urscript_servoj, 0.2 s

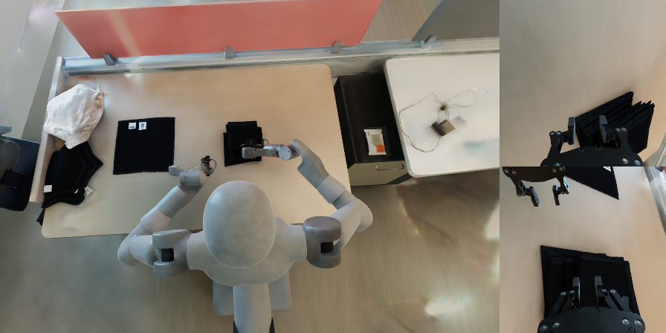R joints 28 39 -46 -100 -4 11 43, 448 -8 138, 34 73 -59, 87 0 50, 22. L joints -11 41 37 -120 -129 -43 67, 397 166 88, 49 -12 -86, 87 -1 50, 35. Camera -19 -12 1291, 31 -1 -95, -7 -100 -1
servoj([0.4807, 0.6745, -0.7970, -1.7429, -0.0630, 0.1992, 0.7555]) # right
rq_move(177) # right
servoj([-0.1852, 0.7150, 0.6535, -2.0923, -2.2534, -0.7503, 1.1646]) # left
rq_move(128) # left

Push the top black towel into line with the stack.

servoj([0.4701, 0.6872, -0.7912, -1.7661, -0.0607, 0.2120, 0.7511]) # right
rq_move(172) # right
rq_move(125) # left
